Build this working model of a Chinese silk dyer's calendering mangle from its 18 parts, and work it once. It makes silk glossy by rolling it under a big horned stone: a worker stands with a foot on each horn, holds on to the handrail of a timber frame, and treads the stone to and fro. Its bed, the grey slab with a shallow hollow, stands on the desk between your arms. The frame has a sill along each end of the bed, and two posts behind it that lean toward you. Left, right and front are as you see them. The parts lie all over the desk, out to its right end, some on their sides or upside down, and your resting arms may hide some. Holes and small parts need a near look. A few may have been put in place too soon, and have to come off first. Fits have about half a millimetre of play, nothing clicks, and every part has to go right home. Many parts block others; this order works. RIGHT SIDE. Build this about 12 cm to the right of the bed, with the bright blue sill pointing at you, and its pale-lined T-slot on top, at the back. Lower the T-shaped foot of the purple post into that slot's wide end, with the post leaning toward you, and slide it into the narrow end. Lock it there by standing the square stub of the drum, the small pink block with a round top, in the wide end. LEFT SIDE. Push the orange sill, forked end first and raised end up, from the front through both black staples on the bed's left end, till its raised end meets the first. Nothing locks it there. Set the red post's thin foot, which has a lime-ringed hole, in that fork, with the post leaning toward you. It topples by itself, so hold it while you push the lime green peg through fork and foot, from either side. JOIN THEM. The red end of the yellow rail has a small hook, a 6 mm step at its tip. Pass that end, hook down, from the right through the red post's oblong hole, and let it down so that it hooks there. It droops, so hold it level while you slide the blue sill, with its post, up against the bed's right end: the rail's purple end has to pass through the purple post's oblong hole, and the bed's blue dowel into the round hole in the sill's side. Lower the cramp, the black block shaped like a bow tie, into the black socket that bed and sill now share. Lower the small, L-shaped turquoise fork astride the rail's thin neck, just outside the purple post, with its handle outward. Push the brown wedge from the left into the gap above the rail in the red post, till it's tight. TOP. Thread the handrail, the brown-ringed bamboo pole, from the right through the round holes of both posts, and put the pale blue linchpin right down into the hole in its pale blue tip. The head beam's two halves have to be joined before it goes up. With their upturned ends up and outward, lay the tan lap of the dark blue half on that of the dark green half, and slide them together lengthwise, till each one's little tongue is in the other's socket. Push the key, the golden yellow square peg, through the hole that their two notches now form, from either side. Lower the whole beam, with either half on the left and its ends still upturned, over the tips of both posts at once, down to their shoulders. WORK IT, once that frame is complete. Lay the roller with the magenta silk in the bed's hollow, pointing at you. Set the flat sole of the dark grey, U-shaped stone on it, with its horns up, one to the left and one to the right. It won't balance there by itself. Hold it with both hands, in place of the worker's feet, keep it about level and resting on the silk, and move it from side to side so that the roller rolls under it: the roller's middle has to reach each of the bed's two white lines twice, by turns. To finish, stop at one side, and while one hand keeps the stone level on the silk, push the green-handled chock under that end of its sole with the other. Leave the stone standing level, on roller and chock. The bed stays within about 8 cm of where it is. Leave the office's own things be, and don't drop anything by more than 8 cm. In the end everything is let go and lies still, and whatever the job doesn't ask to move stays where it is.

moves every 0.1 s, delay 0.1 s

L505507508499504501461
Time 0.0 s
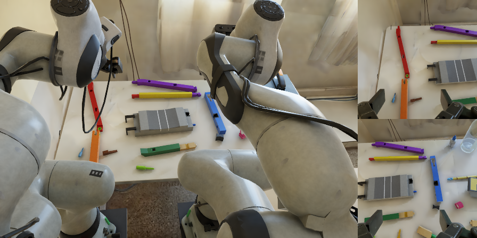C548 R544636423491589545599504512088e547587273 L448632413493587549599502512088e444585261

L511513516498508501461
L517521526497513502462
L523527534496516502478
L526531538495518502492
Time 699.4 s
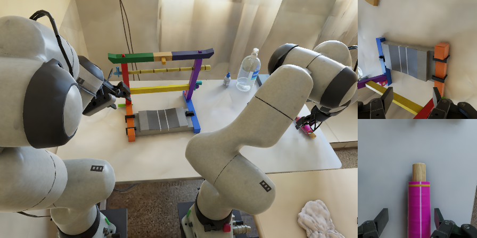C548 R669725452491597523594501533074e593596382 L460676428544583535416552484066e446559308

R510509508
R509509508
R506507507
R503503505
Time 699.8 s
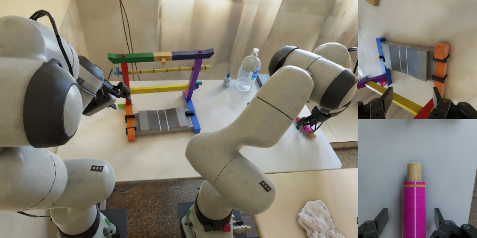C548 R671727453491597523594500533074e594598383 L460677428544583535416552484066e446559308

R501500503
R499497502
R498496500
R497497499
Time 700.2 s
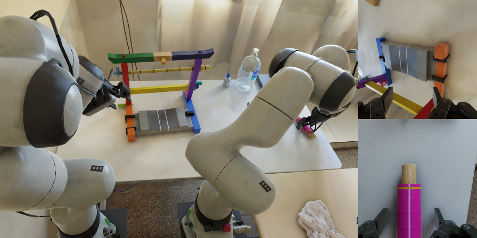C548 R672728455491597524595500532074e595600384 L460677429544583535416552484066e446559308

R497497498
R497497498
R497497498
R497497498
R497497498
R497497498
R497497498
R497498498
R497498498
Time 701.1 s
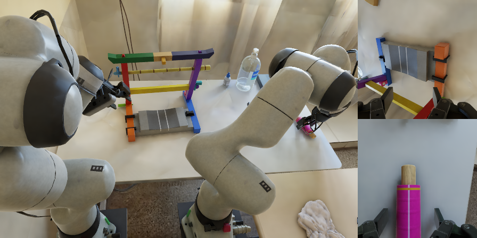C548 R672728455492597525595500532074e595599384 L460677429544583535416552484066e446559308

R497499498
R498500499
hold
R499500500500500500460
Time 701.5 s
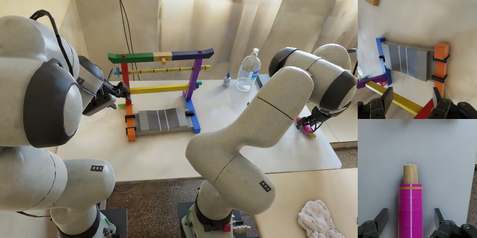C548 R671728454491597525595500532074e595599383 L460677429544583535416552484066e446559308

R500500500500500500460
R500500500500500500460
R500500501500500499460
R500500501500500499460
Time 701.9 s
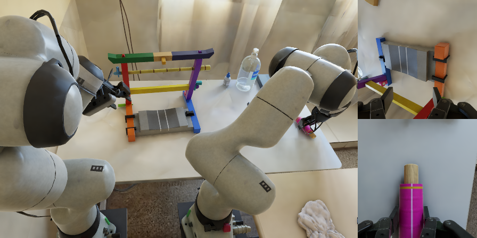C548 R671728454491597525595500532038e595599383 L460677429544583535416552484066e446559308

R500500501500500500464
R501500501500500499464
R501500501500500499464
hold
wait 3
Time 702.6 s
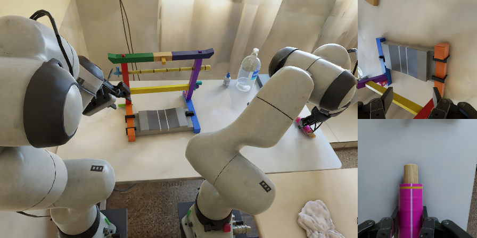C548 R671728454491597525595500533036e595599383 L460677429544583535416552484066e446559308

hold
hold
hold
hold
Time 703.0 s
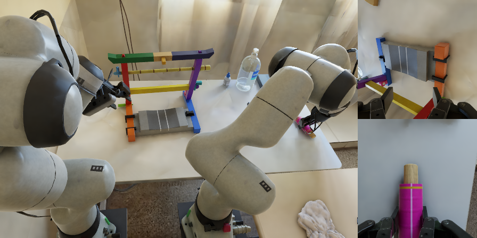C548 R671728455492597525595500532036e594598383 L460677429544583535416552484066e446559308

R500496499
R500492499
R498475495498500499490
R496458491496501498490
R490446475489502494490
R482439460482504491490
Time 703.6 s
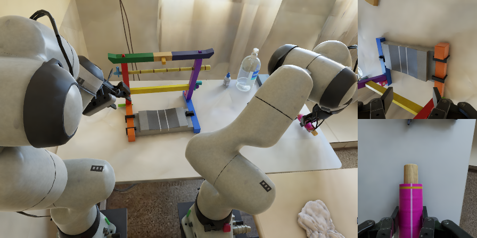C548 R672721455494597525595497533036e592594382 L460677429544583535416552484066e446559308

R475437449477506489490
R470437444475507487490
R471448450479507489490
R475459457483506490490
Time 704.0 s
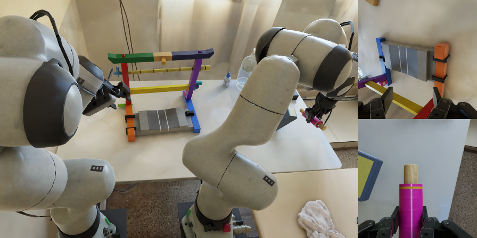C548 R667703443507600505595492530036e579581379 L460677429544583535416552484066e446559308

R480467462485505491490
R486471464486505491490
R476466462485507490490
R465460459485508488490
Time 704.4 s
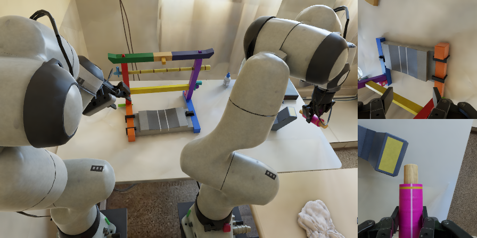C548 R659693433515599491595488528036e568571373 L460677429544583535416552484066e446559308

R457462465489508489490
R453467472493507490490
R454473475496506491490
R470480480497505493490
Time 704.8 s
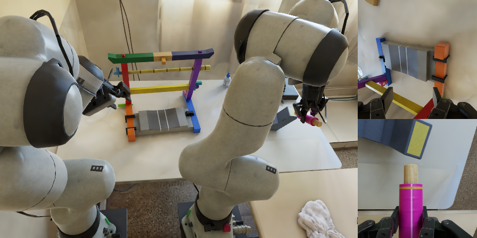C548 R646686426522596480596483524036e560565363 L460677429544583535416552484066e446559308

R471485484499505494490
R471488488501505494490
R466490490501506494490
R473489493501505494490
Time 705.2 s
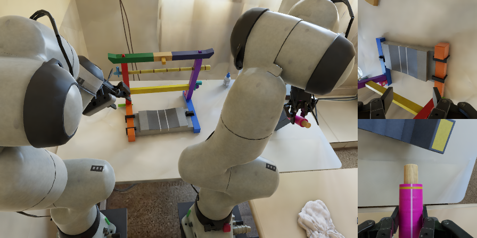C548 R634684422523595480596481520036e556561353 L460677429544583535416552484066e446559308

R471489495502505494490
R470489495503505494490
R466490496504505494490
R475490497503504494490
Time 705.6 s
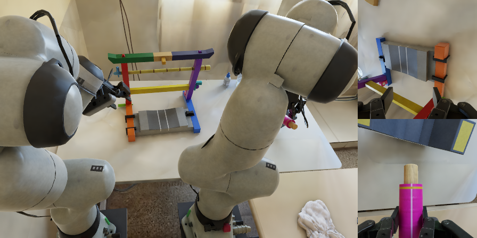C548 R621685421522596481597481516036e554559346 L460677429544583535416552484066e446559308

R474490498504504494490
R472490499505505494490
R468491499506505493490
R476490500505504493490
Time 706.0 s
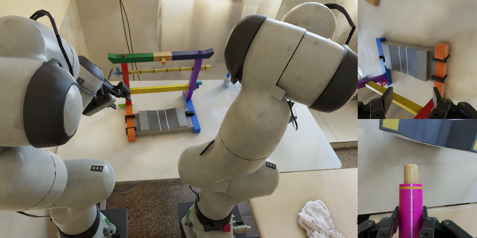C548 R609686420522596483597480513036e552558339 L460677429544583535416552484066e446559308

R474490501506504494490
R473490501506505494490
R468491502507505494490
R476491503506504494490
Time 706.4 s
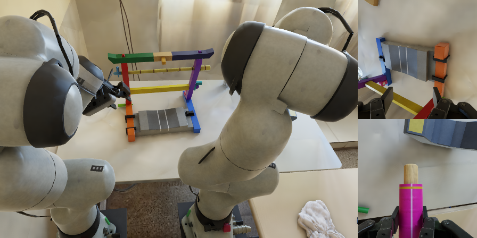C548 R597687419522597486597479509036e550558333 L460677429544583535416552484066e446559308

R474491503506504494490
R472491504506505495490
R467492505507505495490
R474491506506505495490
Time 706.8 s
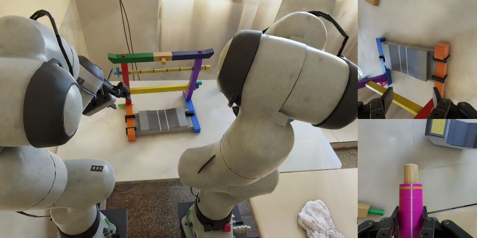C548 R586688419523597489597477506036e548558328 L460677429544583535416552484066e446559308

R471493507507504497490
R469494509507504498490
R463495510508505499490
R469494509506505499490
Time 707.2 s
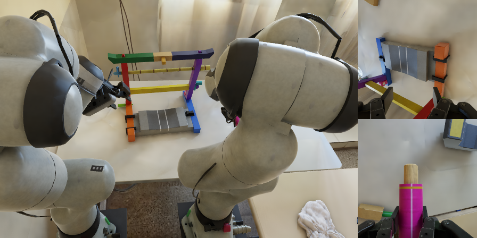C548 R575689419524597493597476504036e547558325 L460677429544583535416552484066e446559308

R467496511506504500490
R465497514507503500490
R460499516507503501490
R468498514506503501490
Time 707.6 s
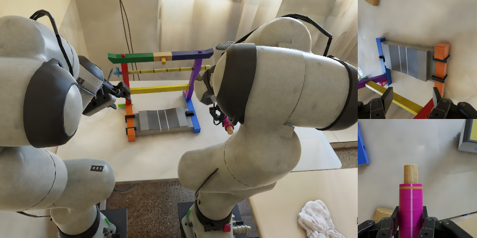C548 R564691420523597497597477502036e546559324 L460677429544583535416552484066e446559308

R467500516506503501490
R466502518506502502490
R461505521506501503490
R468504519505502502490
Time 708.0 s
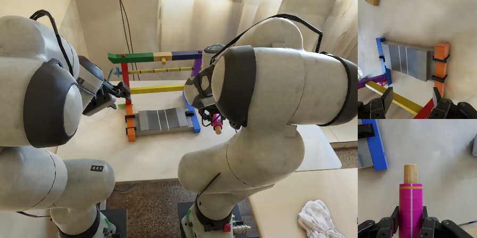C548 R553693423520598503598480502036e546558324 L460677429544583535416552484066e446559308

R467508522504501502490
R465512525504500503490
R460516528504499504490
R467515525502500503490
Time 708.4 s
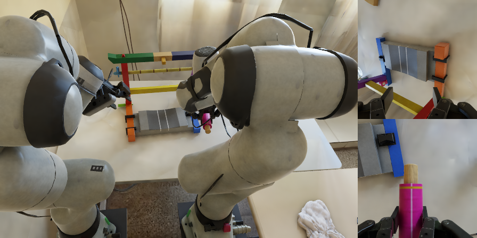C548 R542695426516598508599483504036e545558327 L460677429544583535416552484066e446559308

R466517526502500503490
R464517530503499503490
R459517534504499504490
R466515531502499503490
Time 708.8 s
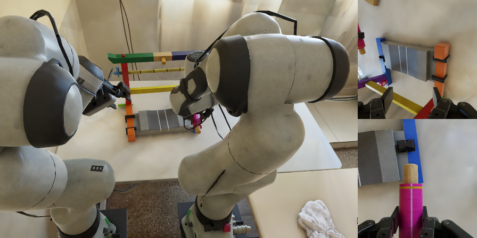C548 R533700429512598513599487507036e544558334 L460677429544583535416552484066e446559308

R464516531502499504490
R462518533503499504490
R457520535504498505490
R463518531503499504490
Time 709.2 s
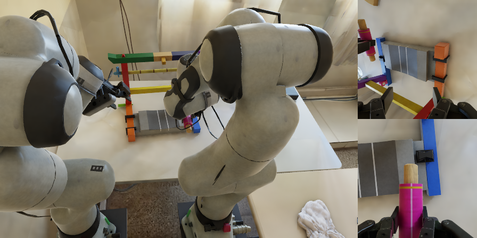C548 R523704434507598517599491511036e541558343 L460677429544583535416552484066e446559308

R462519531502498504490
R461519532503498504490
R460519532503498504490
R462519530503499503490
